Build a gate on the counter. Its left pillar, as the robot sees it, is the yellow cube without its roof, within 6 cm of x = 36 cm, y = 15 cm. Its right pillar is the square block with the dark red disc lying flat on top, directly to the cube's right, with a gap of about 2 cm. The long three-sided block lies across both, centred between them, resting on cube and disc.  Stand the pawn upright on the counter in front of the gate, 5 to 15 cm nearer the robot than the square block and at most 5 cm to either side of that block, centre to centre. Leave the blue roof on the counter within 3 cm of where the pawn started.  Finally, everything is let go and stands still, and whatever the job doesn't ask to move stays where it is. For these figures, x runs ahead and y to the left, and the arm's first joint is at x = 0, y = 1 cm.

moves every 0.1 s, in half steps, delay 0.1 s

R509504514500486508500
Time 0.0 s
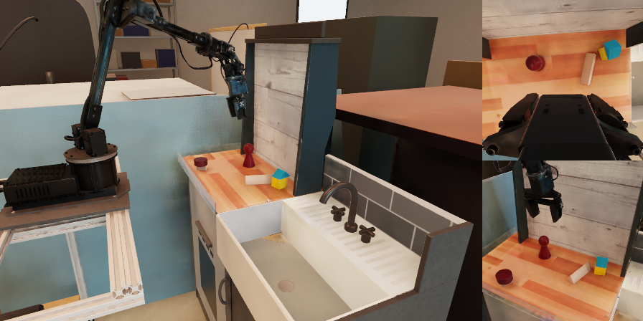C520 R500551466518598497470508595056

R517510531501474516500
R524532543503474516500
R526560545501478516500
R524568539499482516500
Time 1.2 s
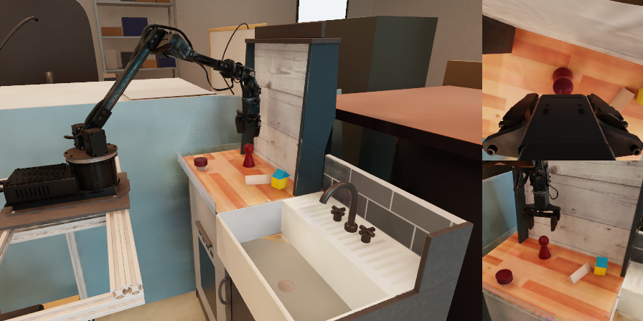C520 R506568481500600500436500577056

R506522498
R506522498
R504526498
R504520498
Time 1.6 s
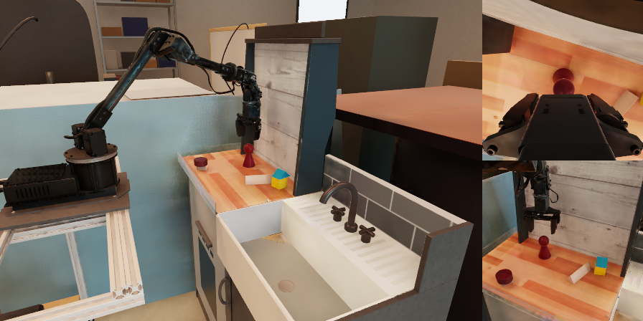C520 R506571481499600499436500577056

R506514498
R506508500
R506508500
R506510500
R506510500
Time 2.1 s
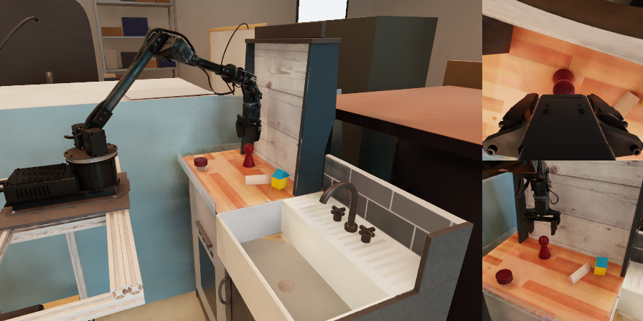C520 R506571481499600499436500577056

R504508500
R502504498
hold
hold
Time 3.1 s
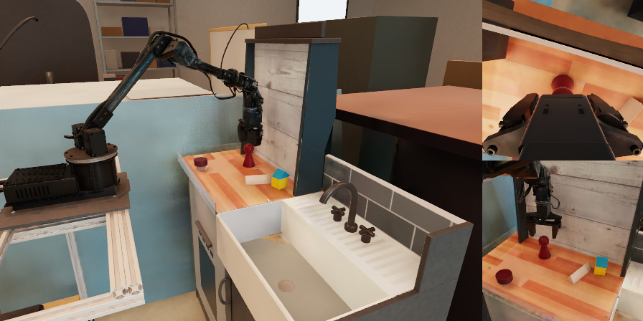C520 R508577481500600502437499578056

R494532496
R496520494
R498508498498502502460
R498504498498502502460
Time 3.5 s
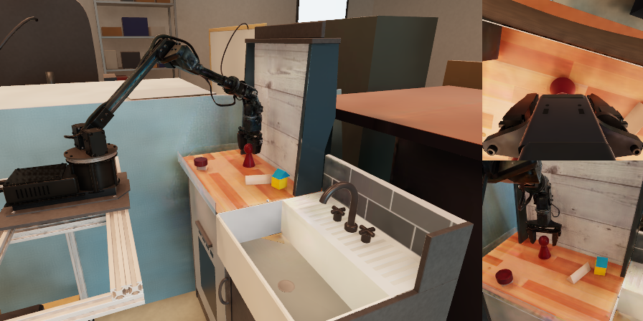C520 R507581481499600501437499578043

R498504498498502502460
R496502498500502502471
R496502498500502502471
R498502498498502502471
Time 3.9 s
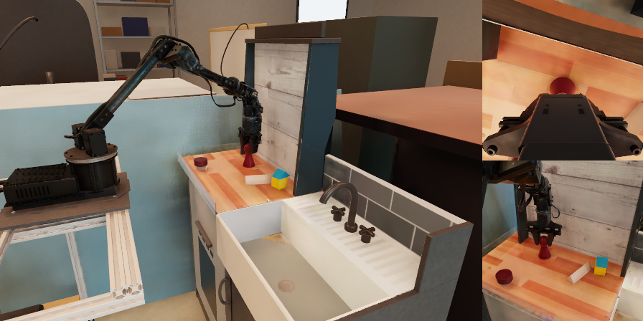C520 R507581481499600501437498578030

R498488500
R498478500
R498460500
R500444500
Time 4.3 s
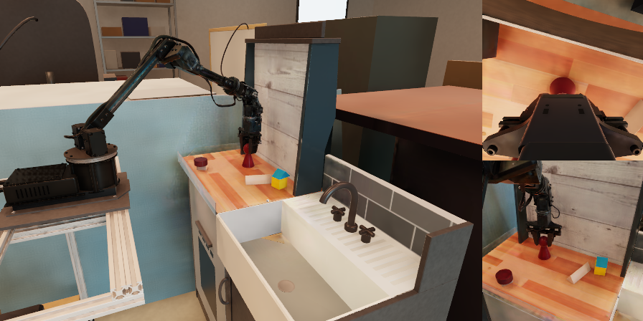C520 R506581480496600498438499579030

R502454504
R504472504
R500488502
R500492500
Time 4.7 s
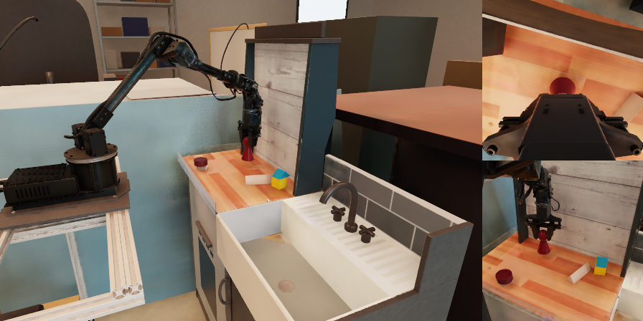C520 R506576480497600499438498579030

R502492500
R500492500
R500494500
R502492500
R502496500
hold
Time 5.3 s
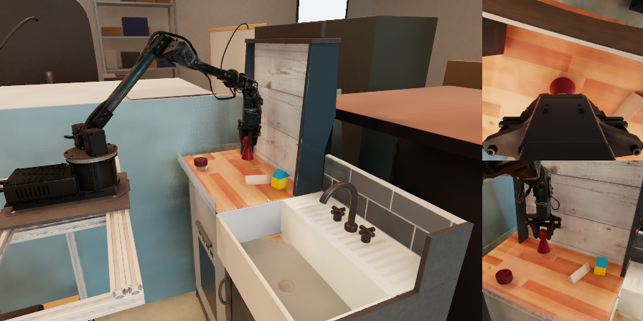C520 R506575480497600499438498579030

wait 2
R490490490
R479482479
R462484466
R450494454
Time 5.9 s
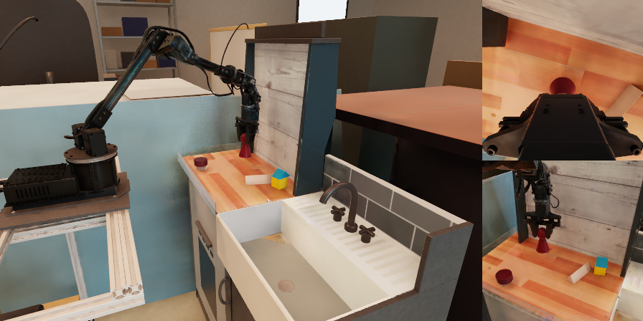C520 R503572477497600499438498579030

R460498460
R460500464
R454506456502498498490
R452508454
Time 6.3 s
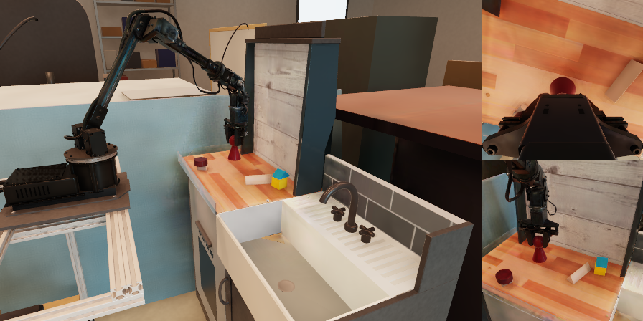C520 R493573468497600499438499579030

R454508456
R454510456
R454512456
R462516466
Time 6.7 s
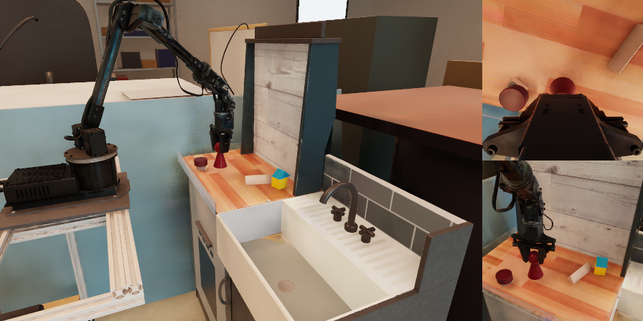C520 R485575460497600499438499579030

R471520471
R475522477
R479518481
R483516485
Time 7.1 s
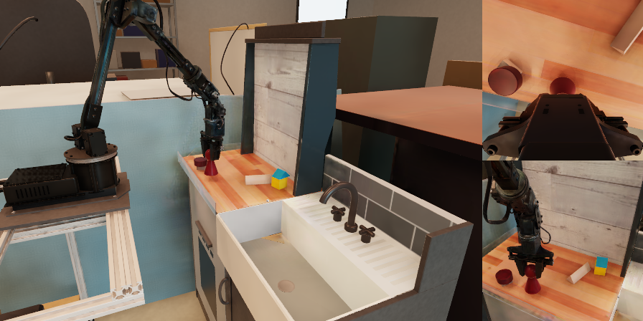C520 R480578455497600499438499579030

R485514487
R490512490
R494512494
R498516498
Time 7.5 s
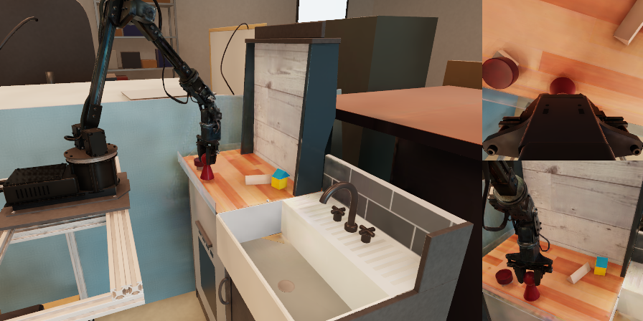C520 R478580454497600499438499579030

R498520496
R496518496
R496514496
R498510496
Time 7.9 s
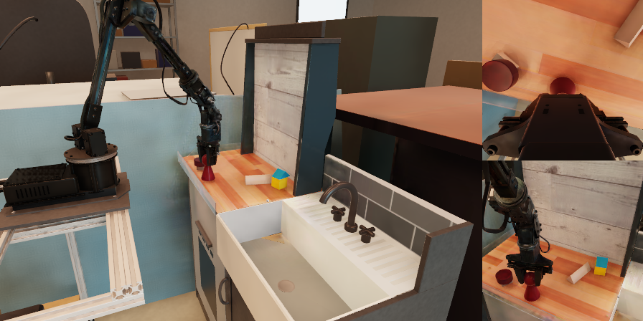C520 R478580454498600500438499579030

R496508496
R498508498
R498508498
R498506498
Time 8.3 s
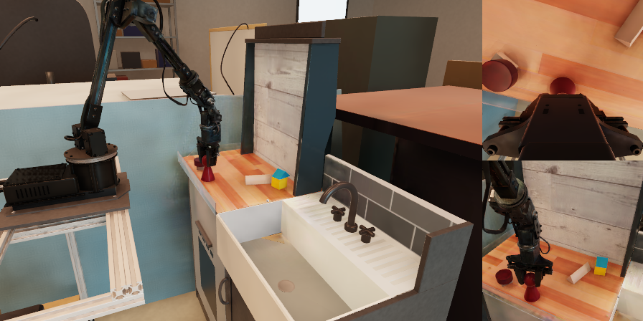C520 R478581454498600501438498579030

R498504496
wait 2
R500500500500498498514
R500500500500498498514
R500500500500500500512
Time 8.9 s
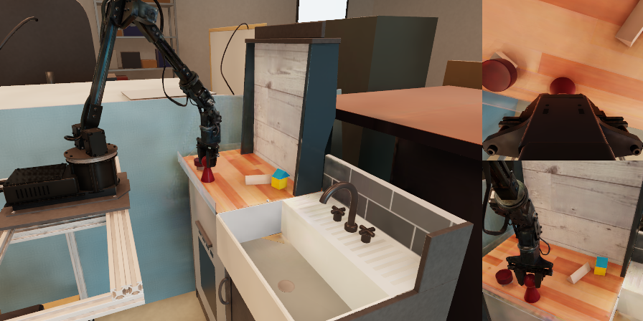C520 R478581454498600501438498579041

hold
hold
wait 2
R500468502
R500438504
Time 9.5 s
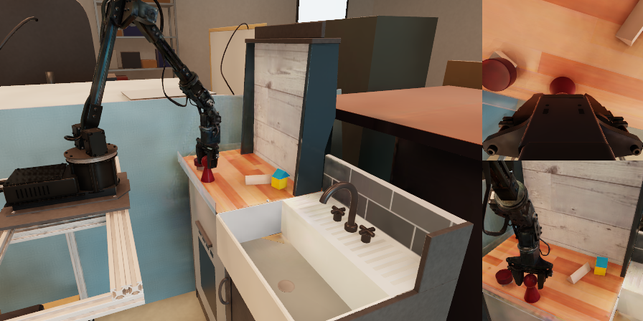C520 R477581453497600499438498579042

R495430528500498498514
R493432554502496496514
R485462573504494496508
R476490581502490496500
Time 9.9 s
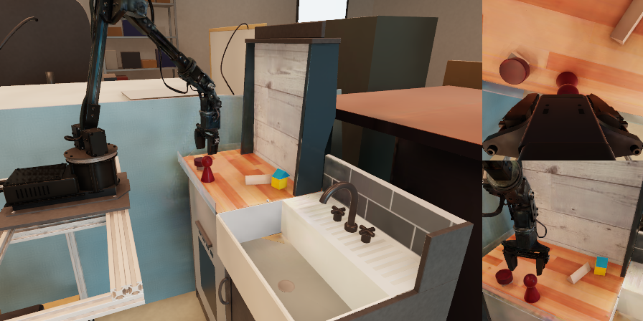C520 R477570459497600501440498580055

R472504577500490498500
R473526561498490500500
R476536543496490500500
R481536531498492500500
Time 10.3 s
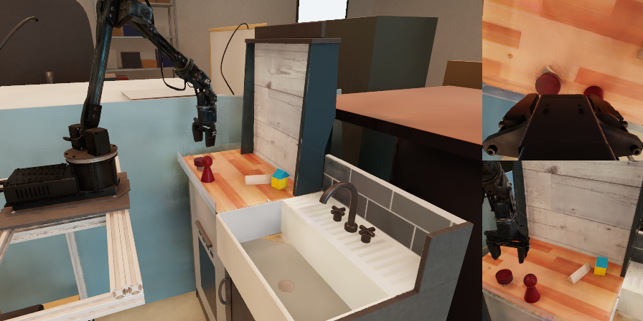C520 R474573470497600500438498578055

R487528529500494498500
R489522525
R491516522
R493510516
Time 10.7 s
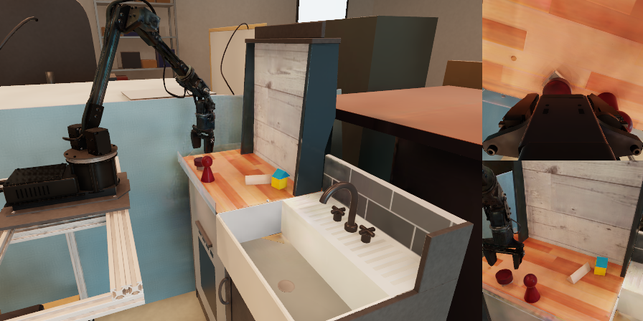C520 R473578473497600500437498578055

R495508512
R496510510
R496514510
R496514508
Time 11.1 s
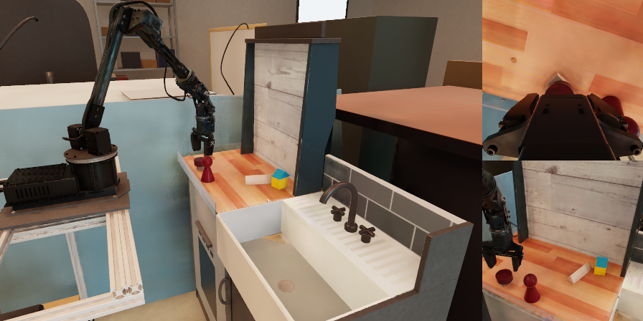C520 R473580474497600500437498577055

R494514508
R494506508
R494502508
R494500508
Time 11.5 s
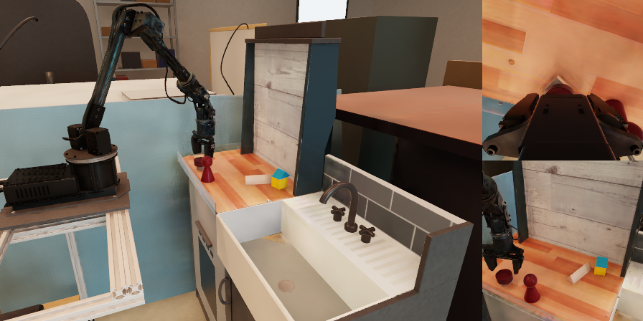C520 R473582474497600500437498577055

R494500508
R494500508
R494500508
R494500506
R498498504
